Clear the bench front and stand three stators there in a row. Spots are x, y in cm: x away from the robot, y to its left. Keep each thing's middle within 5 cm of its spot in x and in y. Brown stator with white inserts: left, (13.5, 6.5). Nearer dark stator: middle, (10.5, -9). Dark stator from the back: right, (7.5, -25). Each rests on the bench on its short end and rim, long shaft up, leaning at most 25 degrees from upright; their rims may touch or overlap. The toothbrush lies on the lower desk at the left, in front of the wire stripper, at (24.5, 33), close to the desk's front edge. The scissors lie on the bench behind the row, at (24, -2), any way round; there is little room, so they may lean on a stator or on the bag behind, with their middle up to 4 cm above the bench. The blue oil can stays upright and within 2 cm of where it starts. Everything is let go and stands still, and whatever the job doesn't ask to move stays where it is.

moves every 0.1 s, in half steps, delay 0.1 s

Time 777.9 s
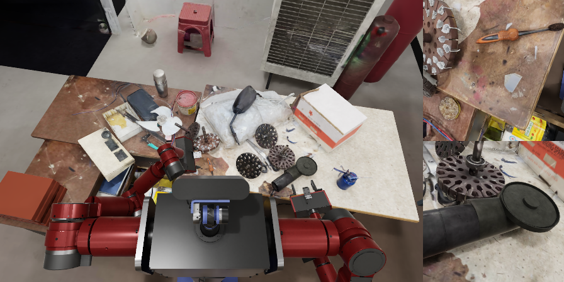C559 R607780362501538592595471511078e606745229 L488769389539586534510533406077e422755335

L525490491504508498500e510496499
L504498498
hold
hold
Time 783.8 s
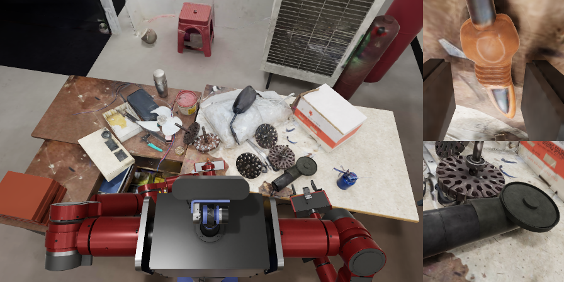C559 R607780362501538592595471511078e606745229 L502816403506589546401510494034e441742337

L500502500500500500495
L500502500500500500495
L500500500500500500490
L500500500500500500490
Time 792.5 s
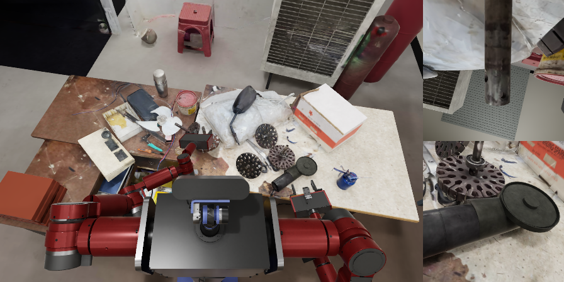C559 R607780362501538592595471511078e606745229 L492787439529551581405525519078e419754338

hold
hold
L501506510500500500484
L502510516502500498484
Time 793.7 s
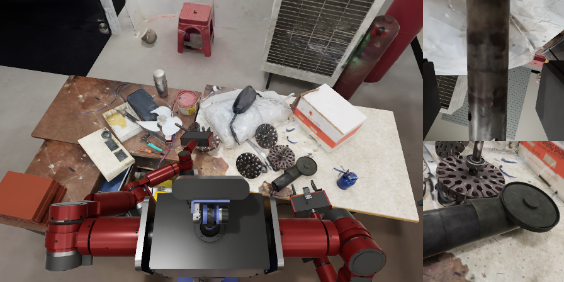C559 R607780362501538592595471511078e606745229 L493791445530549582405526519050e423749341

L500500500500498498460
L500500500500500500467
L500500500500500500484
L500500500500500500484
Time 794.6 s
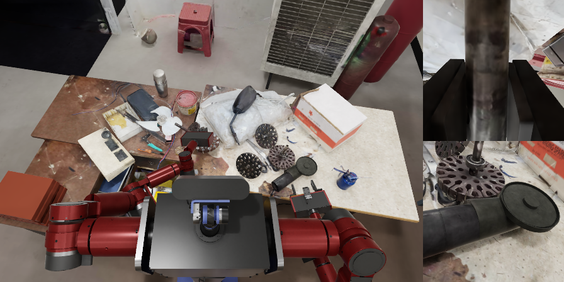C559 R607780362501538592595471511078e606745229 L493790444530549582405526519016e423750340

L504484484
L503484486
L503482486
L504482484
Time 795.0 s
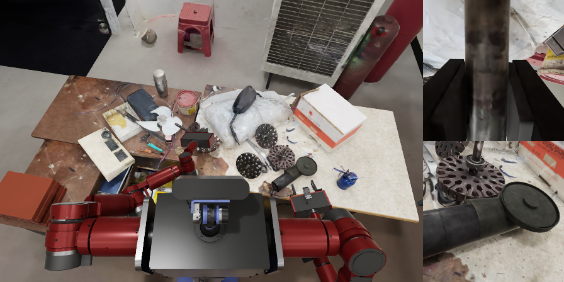C559 R607780362501538592595471511078e606745229 L494786441530549582405526519016e422753338

L503490490
L502496498
hold
hold
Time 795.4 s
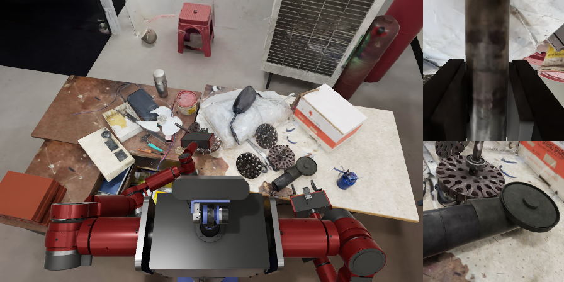C559 R607780362501538592595471511078e606745229 L494785439530549582405526519016e422754336

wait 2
L498498496e496504496
L492502483e490518483
L480508464500502500490e480536464
L469508448e470548446
L458510439e467550436
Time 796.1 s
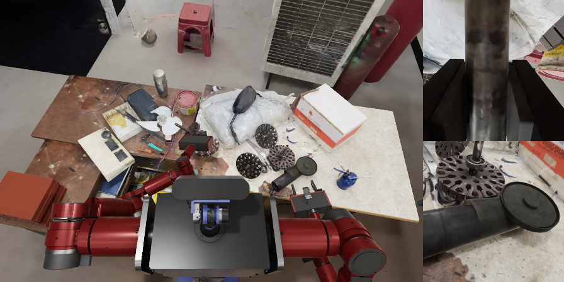C559 R607780362501538592595471511078e606745229 L491785434530549582405526520016e419759331

L451508432e463550430
L447506432e462544427
L450504440e467536432
L459502453e474524445
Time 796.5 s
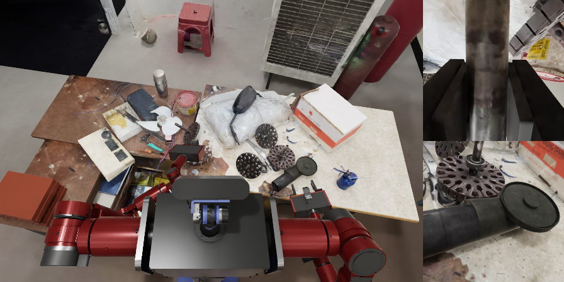C559 R607780362501538592595471511078e606745229 L481785420531549582405526520016e412768318

L473502471e484514466
L491504487e494506485
L498502496
hold
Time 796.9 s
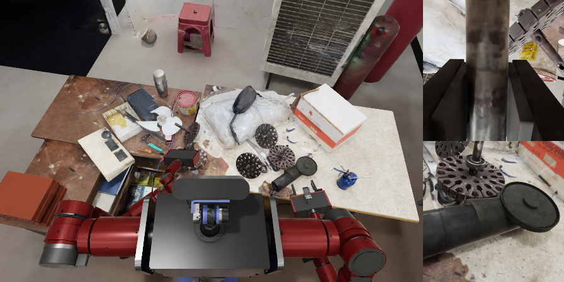C559 R607780362501538592595471511078e606745229 L476785415531549582405526520016e409771311

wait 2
L500510500
L500522500
L498526500
L498524500
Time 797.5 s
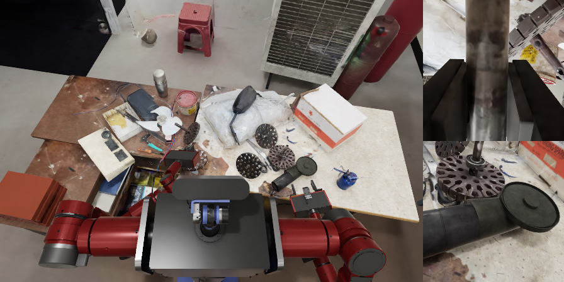C559 R607780362501538592595471511078e606745229 L476788415531549582406526520016e409771310

L500514500
L500508500e512502485
L500508500e514502483
L500506500498500498530
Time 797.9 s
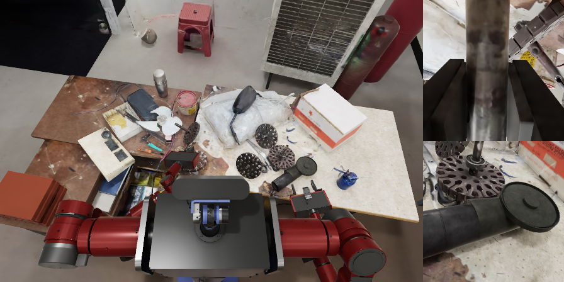C559 R607780362501538592595471511078e606745229 L476791415531549582405526520016e410771309

L500502500498502500530
L498502500500500502519
hold
hold
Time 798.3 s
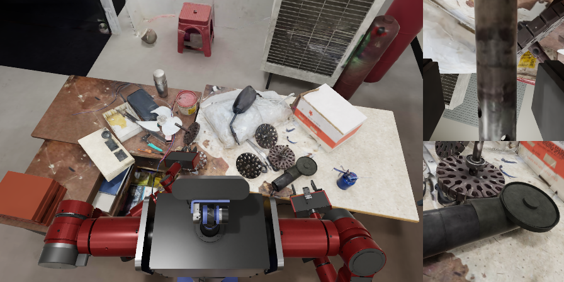C559 R607780362501538592595471511078e606745229 L476791415531549582406526520046e410772308

hold
L497496492
L494488485
L494486483
L494488483
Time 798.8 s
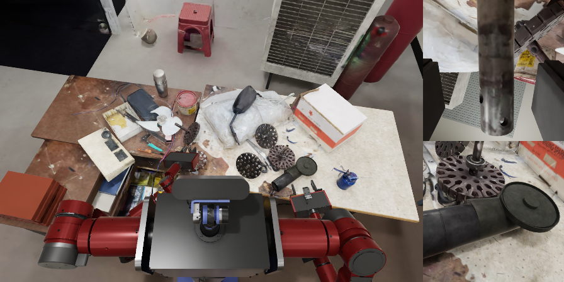C559 R607780362501538592595471511078e606745229 L475789413531549582406526520046e410772307

L494488483500500500516
L494486483500500500516e509504475
L494486481500502500519e513504471
L496488481500500500515
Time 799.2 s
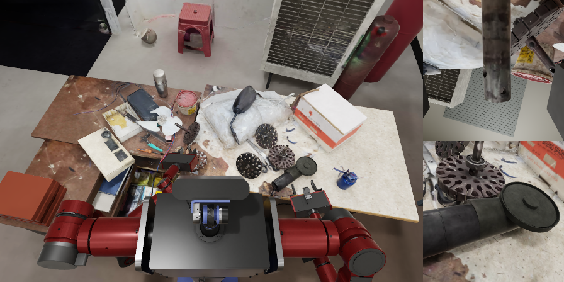C559 R607780362501538592595471511078e606745229 L474786410531549581406526520068e410773303

L497494490
hold
hold
hold
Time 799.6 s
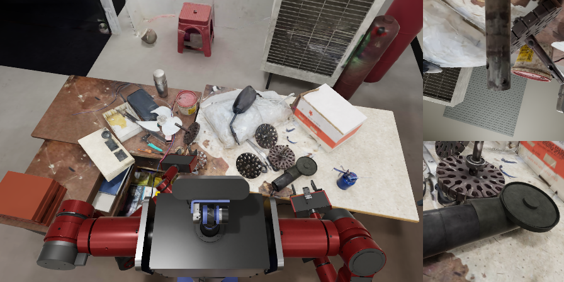C559 R607780362501538592595471511078e606745229 L473785408531549582406526520077e410773301

L500502500e498500502
L500504500498504500500e491500507
L500506502496506500500e485500512
L500508504496508502500e480500520
L500510502496512502500e471498523
L498512502494514501500e465498528
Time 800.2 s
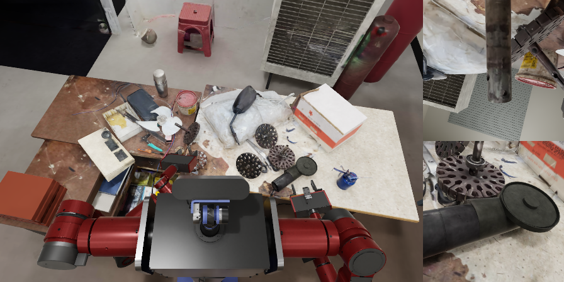C559 R607780362501538592595471511078e606745229 L474787408536552578407527525077e407773304

L496514504494514503500e460494534
L494512503494516503500e453492539
L492510501492518503500e449488543
L488508501492520503500e447484545
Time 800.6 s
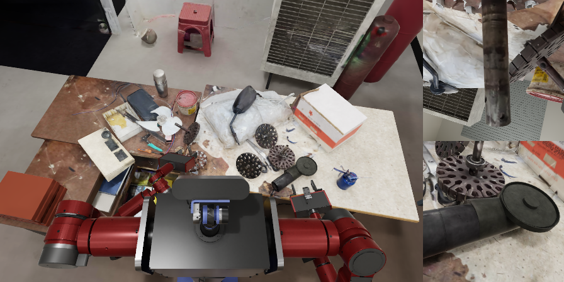C559 R607780362501538592595471511078e606745229 L474790407544557569410528534077e398771312

L484508498491522505500e445480546
L480506496489520505500e442474548
L476500495489520505500e440470548
L473496493489522505500e441466546
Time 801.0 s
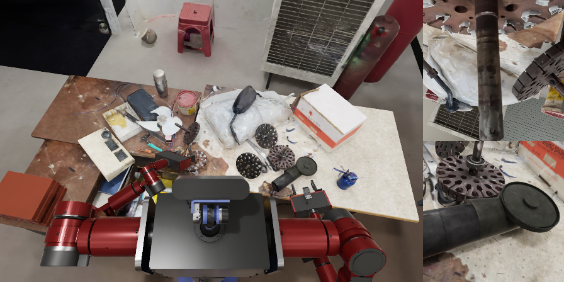C559 R607780362501538592595471511078e606745229 L471792406553564556416529546077e386767321

L471494489489520505500e439460544
L467490488489520505500e439456542
L465486486489520505500e442454538
L464480484490516503500e444452534
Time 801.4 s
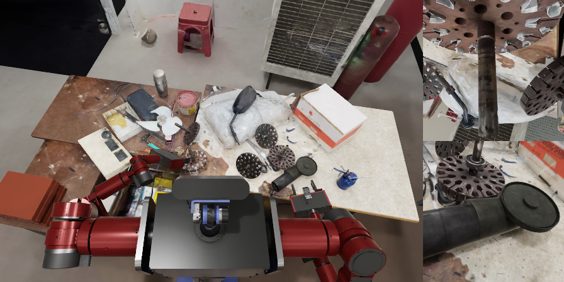C559 R607780362501538592595471511078e606745229 L465790402560570540424532557077e374758331

L464478480490516503500e446450530
L464476482490516503500e451450527
L466474482490514503500e455450521
L468474482492512501500e458454518
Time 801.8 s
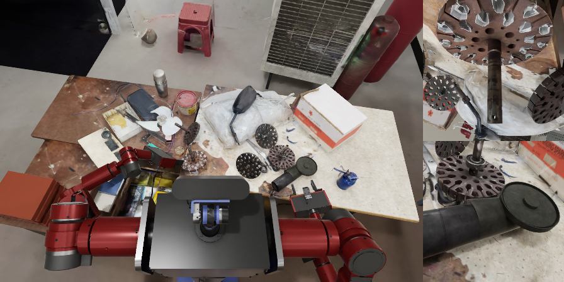C559 R607780362501538592595471511078e606745229 L459786397563573525432537563077e363748337

L470474481494510501500e462456512
L472476483494508501500e469460511
L478478483494508501500e473466507
L481482488496506502500e479472506
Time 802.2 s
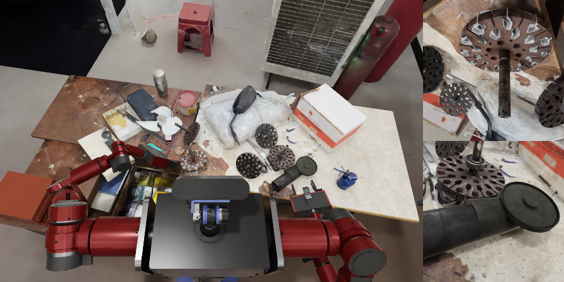C559 R607780362501538592595471511078e606745229 L454781392565575516437541566077e356740339

L487486493498504500500e486480502
L492494497e492490501
L496498500e496496500
hold
